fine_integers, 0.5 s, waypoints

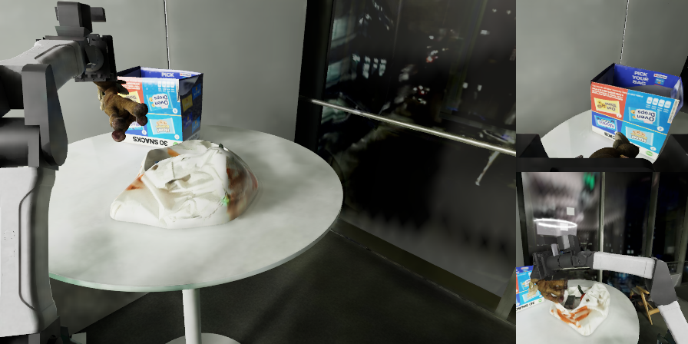R 518 343 266, 81 56 -18, 57 -82 3, 39. Camera -141 -349 442, 84 34 -43, 39 -92 5
51845,34327,26613,-20627,-6821,-17358,3920

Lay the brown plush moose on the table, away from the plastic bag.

45095,48006,15129,-22450,-6386,-13912,2840
